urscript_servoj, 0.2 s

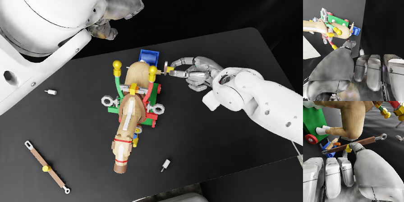R joints 57 -44 24 83 -33 -10 -19, 548 -88 167, 20 95 -25, -70 31 64, 16, tips -38 -88 191, -36 -111 192, -18 -80 94, 2 -81 88, 23 -81 82. L joints 130 -28 -27 84 -103 16 9, 572 40 386, 41 12 -90, 63 -75 19, 32, tips -41 80 195, -40 119 196, -17 77 97, 3 78 91, 24 78 85. Camera 265 36 727, 33 -7 -94, -21 -98 0
servoj([0.9922, -0.7740, 0.4153, 1.4559, -0.5680, -0.1659, -0.3336]) # right
rq_move(211) # right
set_thumb([-0.038, -0.088, 0.191]) # right
set_index([-0.036, -0.111, 0.192]) # right
set_middle([-0.018, -0.080, 0.094]) # right
set_ring([0.002, -0.081, 0.088]) # right
set_little([0.023, -0.081, 0.082]) # right
servoj([2.2663, -0.4955, -0.4758, 1.4698, -1.8022, 0.2841, 0.1604]) # left
rq_move(169) # left
set_thumb([-0.041, 0.080, 0.195]) # left
set_index([-0.040, 0.119, 0.196]) # left
set_middle([-0.017, 0.077, 0.097]) # left
set_ring([0.003, 0.078, 0.091]) # left
set_little([0.024, 0.078, 0.085]) # left

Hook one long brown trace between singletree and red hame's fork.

servoj([0.9951, -0.7637, 0.4135, 1.4528, -0.5704, -0.1716, -0.3375]) # right
rq_move(255) # right
set_thumb([-0.038, -0.088, 0.192]) # right
rq_move(167) # left
set_index([-0.040, 0.119, 0.195]) # left
